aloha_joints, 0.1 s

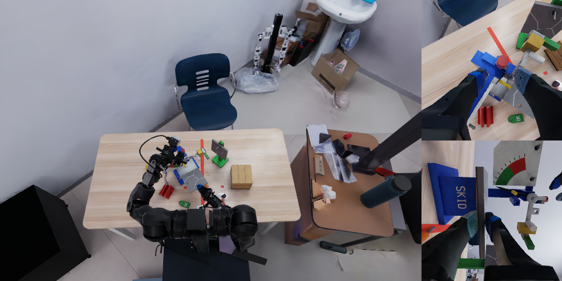R joints -9 7 -22 64 -89 -37 22, 260 23 120, 72 70 -2, 1 2 100, 7. L joints -37 -34 22 105 -48 2 77, 381 106 299, 61 -37 -70, -51 -86 0, 36. Camera -178 -35 1368, 50 -1 -87, -3 -100 0
[-0.644, -0.595, 0.387, 1.841, -0.842, 0.030, 1.349, 0.39, -0.158, 0.117, -0.384, 1.125, -1.551, -0.647, 0.389, 0.08]

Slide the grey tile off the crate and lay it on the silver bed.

[-0.650, -0.616, 0.413, 1.843, -0.860, 0.041, 1.332, 0.39, -0.154, 0.105, -0.387, 1.112, -1.550, -0.657, 0.388, 0.00]
